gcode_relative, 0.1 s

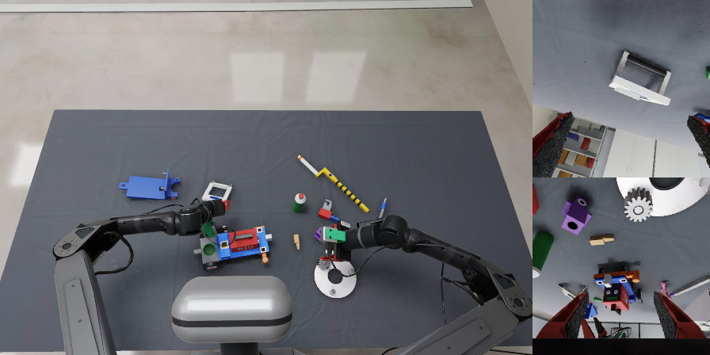R 359 -235 161, 11 61 -78, -99 12 -4, 74. L 514 110 124, 54 -15 -83, -8 97 -23, 96. Camera 65 -30 1208, 45 -3 -89, -3 -100 2

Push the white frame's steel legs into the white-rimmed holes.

T1 G91 G1 X0.0 Y0.0 Z0.0 A0.0 B0.0 C0.0 S75.0
T2 G91 G1 X4.0 Y0.0 Z-2.9 A0.9 B-0.1 C-1.8 S97.5
